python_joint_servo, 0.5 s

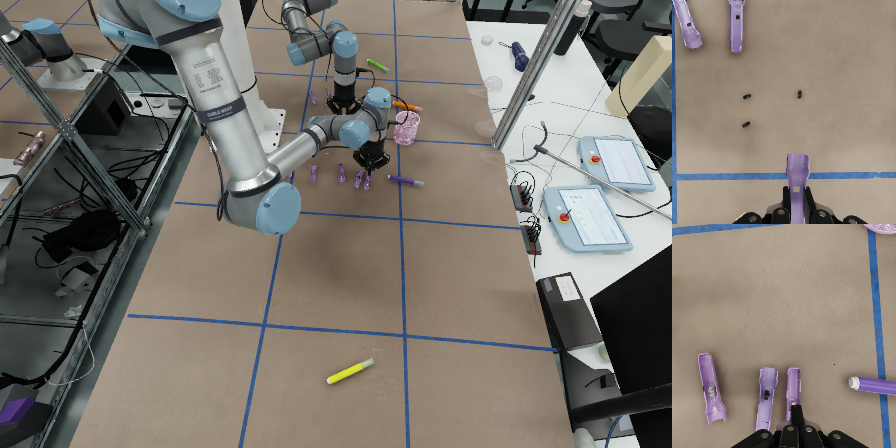R joints 38 -62 92 -83 115 -24, 485 -236 49, 0 0 -100, 99 -11 0, 1. L joints -24 -139 -89 -86 -106 -160, 378 3 79, 0 0 -100, 100 -6 0, 16. Camera 419 -1125 1005, -3 56 -83, 100 7 1
right.servo_j([0.670, -1.079, 1.610, -1.446, 2.015, -0.417])
right.gripper.move(0.001)
left.servo_j([-0.418, -2.431, -1.551, -1.494, -1.852, -2.795])
left.gripper.move(0.016)

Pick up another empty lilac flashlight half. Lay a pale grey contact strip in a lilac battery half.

right.servo_j([0.670, -1.079, 1.612, -1.446, 2.015, -0.417])
right.gripper.move(0.000)
left.servo_j([-0.416, -2.440, -1.543, -1.493, -1.850, -2.851])
left.gripper.move(0.000)
